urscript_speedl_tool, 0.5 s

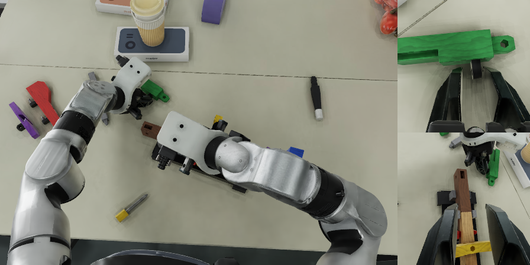R -32 524 231, -57 63 53, 42 -32 85, 23. L -118 668 393, 44 77 46, 72 -1 -69, 18. Camera 683, 0 91 41, 100 0 0

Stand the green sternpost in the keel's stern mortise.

speedl(in_tool([0.000, 0.000, 0.000, 0.00, 0.00, 0.00]), a=5) # right
rq_move(181) # right
speedl(in_tool([0.000, 0.001, 0.000, 0.01, 0.00, 0.01]), a=5) # left
rq_move(255) # left
